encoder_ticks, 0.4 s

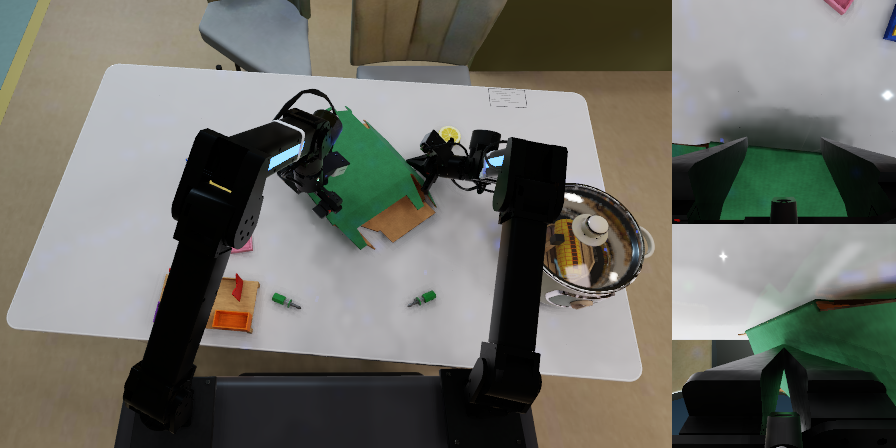R joints -12 164 108 -1 -56 -55, 548 -217 29, 45 76 -46, -84 53 5, 0. L joints -28 142 104 -51 1 22, 402 39 116, -2 3 -100, 76 65 0, 70. Camera -3 -4 912, 40 -2 -92, -4 -100 0
1917,3917,3278,2032,1409,1422,0,1730,3659,3234,1464,2055,2301,70

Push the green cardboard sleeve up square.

1932,3985,3402,1871,1362,1349,0,1736,3702,3326,1433,2061,2294,70
